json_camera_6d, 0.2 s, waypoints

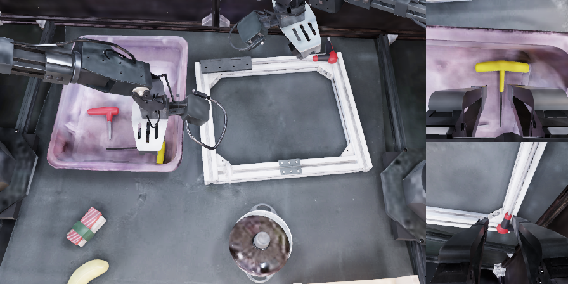R 185 -200 803, 20 36 91, -28 -87 40, 28. L -131 -14 793, -4 39 92, 3 92 -39, 24. Camera 778, 0 -40 -92
{"right": {"position": [0.185, -0.200, 0.803], "rotation": [-0.939, 0.336, 0.069, -0.282, -0.871, 0.403], "gripper": 0.028}, "left": {"position": [-0.131, -0.014, 0.793], "rotation": [0.999, -0.016, 0.046, 0.033, 0.919, -0.392], "gripper": 0.024}}

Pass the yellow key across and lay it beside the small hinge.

{"right": {"position": [0.185, -0.201, 0.804], "rotation": [-0.940, 0.335, 0.069, -0.281, -0.871, 0.402], "gripper": 0.027}, "left": {"position": [-0.138, -0.003, 0.809], "rotation": [0.999, 0.014, 0.052, 0.008, 0.919, -0.393], "gripper": 0.025}}
